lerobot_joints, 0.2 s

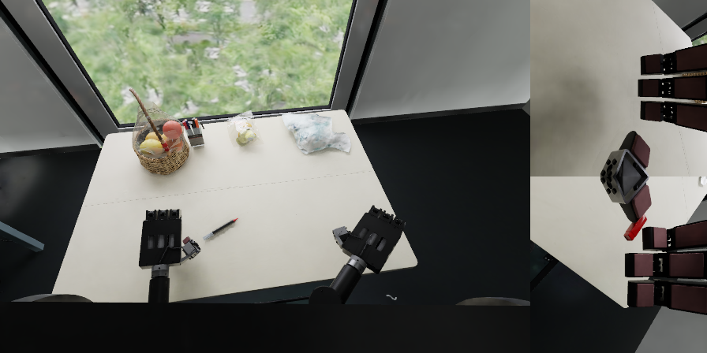R joints 107 -100 -141 -62 -90 91 87, 450 -309 79, 90 12 -43, 8 -99 -10, 7, tips -22 93 159, -20 110 139, -37 115 103, -36 136 80. L joints 78 78 148 80 87 -64 84, 458 304 51, 66 -59 -46, -63 -77 9, 35, tips -22 -99 156, -32 -133 150, -40 -154 127, -38 -171 100. Torso joints 27. Base. Camera 113 3 863, 59 2 -81, 1 -100 -1
{"right_j1.pos": 107.4, "right_j2.pos": -100.4, "right_j3.pos": -141.0, "right_j4.pos": -62.1, "right_j5.pos": -90.0, "right_j6.pos": 91.2, "right_j7.pos": 86.9, "right_grip.pos": 6, "right_thumb_x.pos": -21.6, "right_thumb_y.pos": 93.4, "right_thumb_z.pos": 158.6, "right_index_x.pos": -20.3, "right_index_y.pos": 110.2, "right_index_z.pos": 139.3, "right_middle_x.pos": -36.6, "right_middle_y.pos": 115.2, "right_middle_z.pos": 103.2, "right_ring_x.pos": -35.6, "right_ring_y.pos": 136.0, "right_ring_z.pos": 80.5, "left_j1.pos": 78.0, "left_j2.pos": 78.1, "left_j3.pos": 147.5, "left_j4.pos": 80.3, "left_j5.pos": 87.5, "left_j6.pos": -64.1, "left_j7.pos": 84.5, "left_grip.pos": 29, "left_thumb_x.pos": -21.5, "left_thumb_y.pos": -99.0, "left_thumb_z.pos": 156.4, "left_index_x.pos": -32.0, "left_index_y.pos": -133.0, "left_index_z.pos": 150.5, "left_middle_x.pos": -39.9, "left_middle_y.pos": -153.6, "left_middle_z.pos": 126.9, "left_ring_x.pos": -38.3, "left_ring_y.pos": -171.1, "left_ring_z.pos": 99.6, "t1.pos": 27.0, "forward.pos": 0.0, "left.pos": 0.0, "turn_left.pos": 0.0}

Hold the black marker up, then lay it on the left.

{"right_j1.pos": 107.4, "right_j2.pos": -100.4, "right_j3.pos": -141.0, "right_j4.pos": -62.1, "right_j5.pos": -90.0, "right_j6.pos": 91.3, "right_j7.pos": 86.9, "right_grip.pos": 5, "right_thumb_x.pos": -21.4, "right_thumb_y.pos": 93.4, "right_thumb_z.pos": 158.6, "right_index_x.pos": -20.5, "right_index_y.pos": 111.0, "right_index_z.pos": 140.0, "right_middle_x.pos": -36.5, "right_middle_y.pos": 115.2, "right_middle_z.pos": 103.2, "right_ring_x.pos": -35.5, "right_ring_y.pos": 136.3, "right_ring_z.pos": 80.8, "left_j1.pos": 78.0, "left_j2.pos": 78.1, "left_j3.pos": 147.5, "left_j4.pos": 80.3, "left_j5.pos": 87.5, "left_j6.pos": -64.1, "left_j7.pos": 84.5, "left_grip.pos": 29, "left_thumb_x.pos": -21.5, "left_thumb_y.pos": -99.0, "left_thumb_z.pos": 156.4, "left_index_x.pos": -31.9, "left_index_y.pos": -133.2, "left_index_z.pos": 150.6, "left_middle_x.pos": -39.9, "left_middle_y.pos": -153.9, "left_middle_z.pos": 127.2, "left_ring_x.pos": -38.1, "left_ring_y.pos": -171.6, "left_ring_z.pos": 100.0, "t1.pos": 27.0, "forward.pos": 0.8, "left.pos": -4.2, "turn_left.pos": -1.1}
